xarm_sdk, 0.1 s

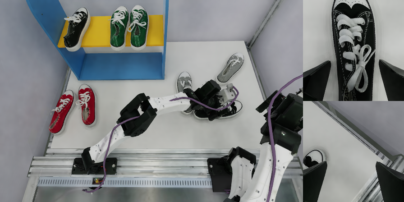R 168 -454 211, 56 -66 -51, -76 -65 0, 86. L 270 -276 52, 13 -78 -61, -98 -17 1, 86. Camera -111 24 859, 47 3 -88, 0 -100 -3
right.set_servo_cartesian([167.6, -454.3, 210.8, -179.9, -59.3, -49.9])
right.set_gripper_position(850)
left.set_servo_cartesian([269.5, -275.6, 52.2, 179.2, -52.5, -79.4])
left.set_gripper_position(847)

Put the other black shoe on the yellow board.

right.set_servo_cartesian([167.7, -454.3, 211.0, -179.9, -59.3, -49.9])
left.set_servo_cartesian([269.6, -271.0, 36.0, 179.1, -50.6, -78.2])
left.set_gripper_position(850)
